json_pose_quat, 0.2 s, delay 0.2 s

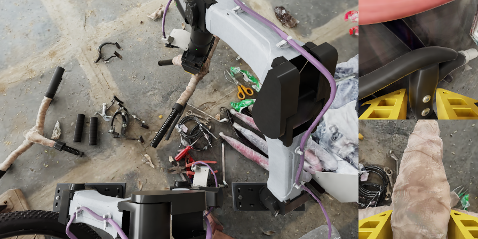R 422 -52 270, 9 4 -99, 91 -42 7, 45. L -11 -115 27, -6 -47 -88, -3 -88 47, 23. Camera 84 0 799, 26 0 -97, 0 -100 0
{"right": {"position": [0.422, -0.052, 0.270], "rotation": [0.008, 0.841, 0.539, 0.051], "gripper": 0.045}, "left": {"position": [-0.011, -0.115, 0.027], "rotation": [0.242, 0.970, -0.021, -0.027], "gripper": 0.023}}

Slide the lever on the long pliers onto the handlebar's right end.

{"right": {"position": [0.414, -0.053, 0.275], "rotation": [0.002, 0.735, 0.676, 0.038], "gripper": 0.000}, "left": {"position": [-0.007, -0.094, 0.062], "rotation": [0.241, 0.970, -0.020, -0.027], "gripper": 0.000}}
